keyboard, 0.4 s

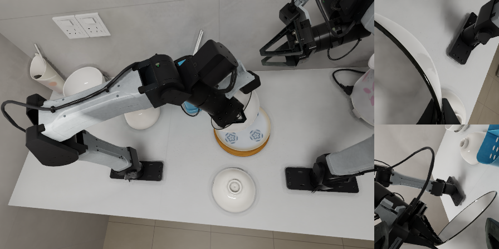R 128 398 342, -96 28 -6, 24 89 40, 88. L 59 471 218, 63 77 -8, 41 -42 -81, 6. Camera 727, -15 90 40, 99 16 0

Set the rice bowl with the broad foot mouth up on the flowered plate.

R> r1 L> d11 f19 i8 e7 j12 x6
